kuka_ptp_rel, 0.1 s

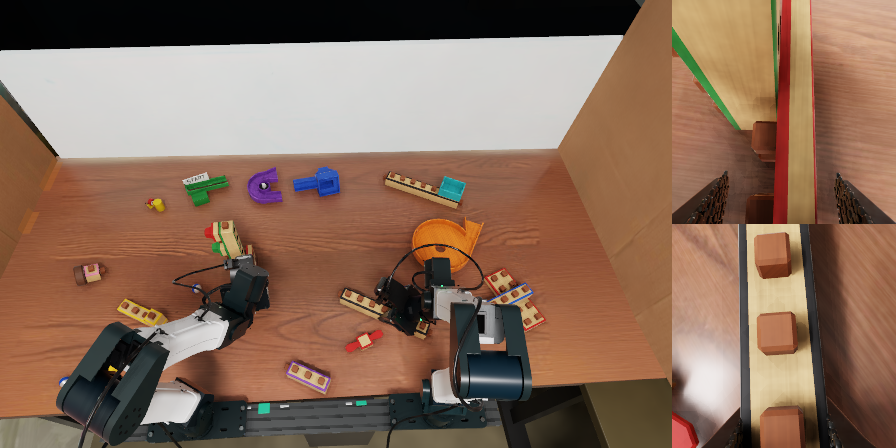R joints -3 82 25 -18 -38 -58, 223 -168 19, 25 57 -78, 89 -46 -5, 32. L joints -31 77 23 5 -24 -28, 295 164 51, 72 7 -69, 11 -99 2, 53. Camera -150 -30 964, 56 -2 -83, -4 -100 0

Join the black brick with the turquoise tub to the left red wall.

R: GRIP(0.0)
L: GRIP(52.4)
